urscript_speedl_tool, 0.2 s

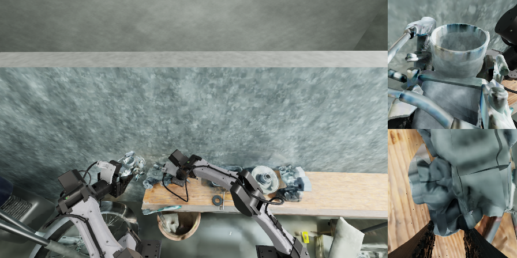R -116 829 403, -42 90 12, 26 -1 97, 30. L -297 620 329, 42 49 76, 89 -4 -46, 54. Camera 869, -2 73 69, 100 2 0

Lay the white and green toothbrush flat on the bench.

speedl(in_tool([0.014, 0.020, 0.017, 0.00, 0.01, -0.02]), a=5) # right
rq_move(186) # right
speedl(in_tool([0.000, 0.000, 0.000, 0.00, 0.00, 0.00]), a=5) # left
rq_move(217) # left
